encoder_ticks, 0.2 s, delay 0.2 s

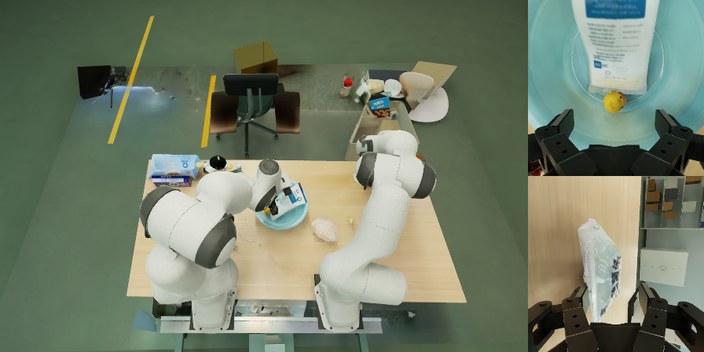R joints -16 47 -9 -95 -17 80 27, 340 -509 77, -92 2 -40, -40 1 92, 52. L joints 11 0 -44 -154 -1 155 -9, 345 22 103, 0 -1 -100, -93 -35 0, 85. Camera -111 44 1237, 46 0 -89, -1 -100 0
1863,2578,1945,962,1856,2953,2352,52,2171,2049,1548,294,2041,3807,1949,85

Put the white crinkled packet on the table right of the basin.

1865,2578,1942,962,1856,2953,2352,70,2168,2046,1549,289,2039,3805,1950,85
